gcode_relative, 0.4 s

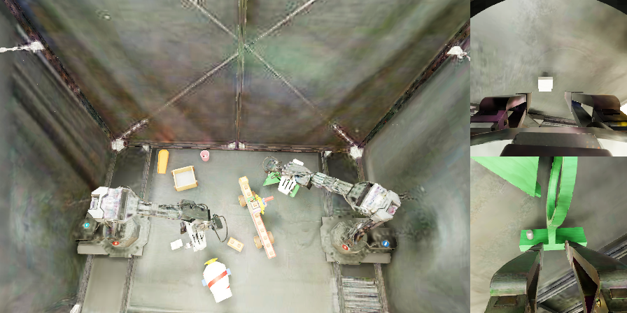R 229 -248 77, 13 -20 -97, 85 -48 22, 21. L -30 204 78, -21 41 -89, -92 -39 3, 48. Camera -219 11 1244, 44 0 -90, 3 -100 2

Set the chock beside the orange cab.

T1 G91 G1 X0.0 Y0.0 Z0.0 A0.0 B0.0 C0.0 S22.3
T2 G91 G1 X-3.1 Y7.9 Z-10.2 A0.6 B-0.2 C-0.7 S48.6
